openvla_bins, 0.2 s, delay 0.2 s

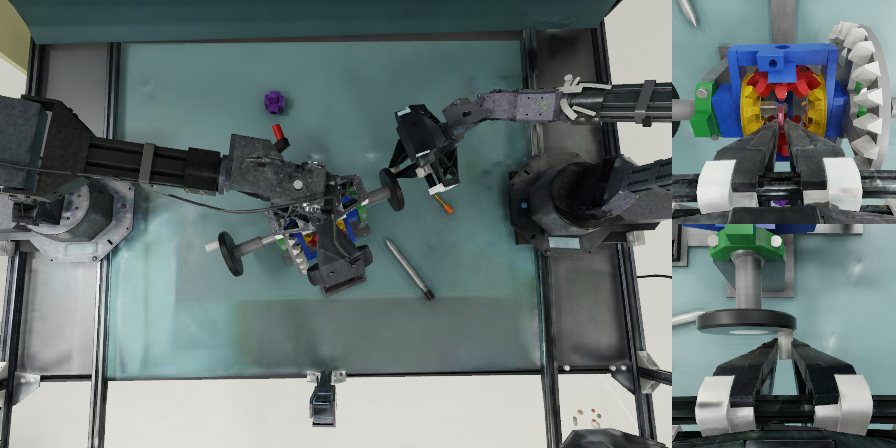R 111 -100 735, -56 35 75, -38 -91 14, 12. L -29 -17 681, 0 14 99, -93 37 -5, 4. Camera 797, 2 -16 -99

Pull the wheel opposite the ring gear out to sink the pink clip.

128 128 128 128 128 128 33 128 128 130 128 128 128 0
